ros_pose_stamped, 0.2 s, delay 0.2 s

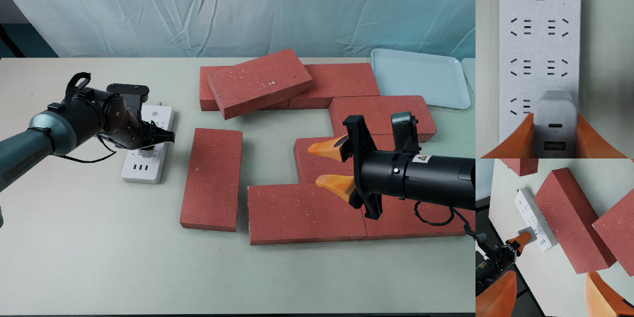R 265 -131 236, 43 65 -63, -56 -35 -75, 56. L 398 210 87, 30 -1 -95, -9 -100 -2, 27. Camera 64 3 647, 46 0 -89, -1 -100 0
right_pose: {position: {x: 0.2654, y: -0.1313, z: 0.2357}, orientation: {x: -0.820, y: 0.375, z: -0.068, w: 0.427}}
right_gripper: {position: 0.0560}
left_pose: {position: {x: 0.3985, y: 0.2097, z: 0.0869}, orientation: {x: -0.987, y: 0.045, z: -0.152, w: 0.004}}
left_gripper: {position: 0.0275}

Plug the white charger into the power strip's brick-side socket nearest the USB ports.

right_pose: {position: {x: 0.2654, y: -0.1312, z: 0.2357}, orientation: {x: -0.820, y: 0.374, z: -0.067, w: 0.428}}
right_gripper: {position: 0.0572}
left_pose: {position: {x: 0.4006, y: 0.2134, z: 0.0828}, orientation: {x: -0.987, y: 0.038, z: -0.157, w: 0.004}}
left_gripper: {position: 0.0000}
